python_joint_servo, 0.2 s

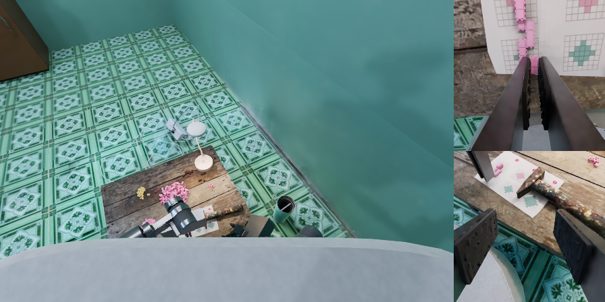R joints 105 -80 -138 -85 29 44 -15, 310 -2 119, 40 58 -71, 83 -56 0, 47. L joints -90 -95 143 -83 3 88 -73, 327 173 31, -1 1 -100, 34 -94 -1, 6. Torso joints 22. Base. Camera 63 3 984, 60 1 -80, 0 -100 -1
right.servo_j([1.838, -1.392, -2.402, -1.481, 0.503, 0.771, -0.266])
right.gripper.move(0.047)
left.servo_j([-1.574, -1.665, 2.496, -1.440, 0.052, 1.529, -1.273])
left.gripper.move(0.006)
torso.move(0.022)
base.move(0.000, 0.000, 0.000)

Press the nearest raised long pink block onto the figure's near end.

left.servo_j([-1.574, -1.665, 2.495, -1.439, 0.051, 1.525, -1.271])
left.gripper.move(0.000)
